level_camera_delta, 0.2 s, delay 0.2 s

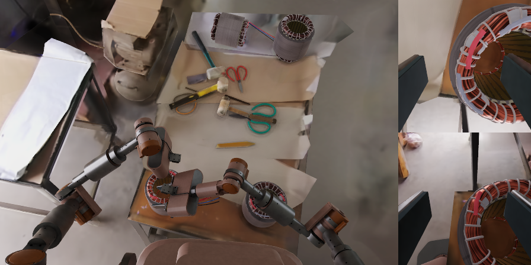R -108 1128 330, -75 66 8, 18 8 98, 57. L -79 1142 440, 19 98 -5, -7 -4 -100, 56. Camera 1329, 2 89 45, 100 -2 0

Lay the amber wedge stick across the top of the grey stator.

R502503500501500500499 L431494518499500500501
